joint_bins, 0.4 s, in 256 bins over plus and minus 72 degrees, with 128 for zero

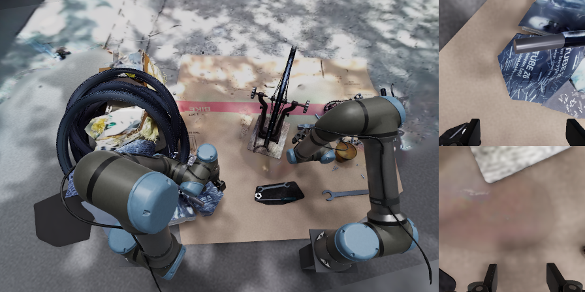R joints -78 -146 -113 -11 92 -36, 548 -397 98, 3 4 -100, 74 -67 0, 53. L joints -113 -100 -141 -28 89 -164, 283 112 321, 0 0 -100, 64 77 0, 87. Camera -152 46 1423, 50 3 -86, 3 -100 -2

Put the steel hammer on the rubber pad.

118 119 156 118 130 157 152 128 128 128 128 128 128 255
